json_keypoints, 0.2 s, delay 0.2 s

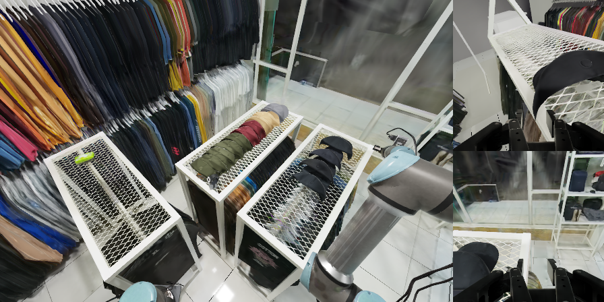R 699 -752 174, 65 -44 -62, -57 -82 -2, 41. L -447 651 56, -43 66 -62, 89 40 -20, 41. Camera -61 62 955, 69 4 -72, 4 -100 -2
{"right": {"points": [620.6, -698.7, 247.9, 716.0, -726.6, 174.1, 681.1, -776.4, 172.9]}, "left": {"points": [-395.1, 571.9, 130.2, -419.9, 662.9, 50.0, -474.1, 638.7, 62.2]}}

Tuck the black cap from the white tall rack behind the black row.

{"right": {"points": [620.5, -698.8, 248.1, 715.6, -727.0, 174.3, 681.1, -776.3, 173.1]}, "left": {"points": [-417.6, 606.8, 103.4, -443.7, 697.1, 23.7, -493.9, 675.1, 34.9]}}
